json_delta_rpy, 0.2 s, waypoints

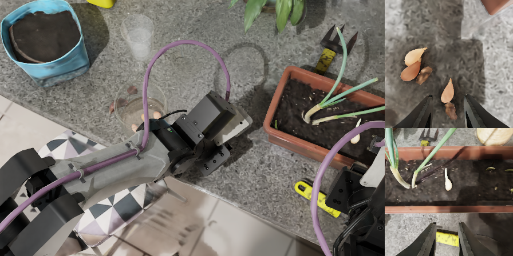R 253 -309 208, 69 -22 -69, -30 -95 0, 20. L 327 -80 42, 33 -35 -88, -73 -68 0, 28. Camera 78 -56 854, 32 3 -95, 10 -99 0

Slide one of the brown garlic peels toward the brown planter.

{"right": {"rotation": {"roll": -0.1, "pitch": 0.0, "yaw": 0.0}}, "left": {"position": {"x": -0.3, "y": 0.3, "z": -0.4}, "rotation": {"roll": 0.5, "pitch": 0.7, "yaw": 0.6}}}
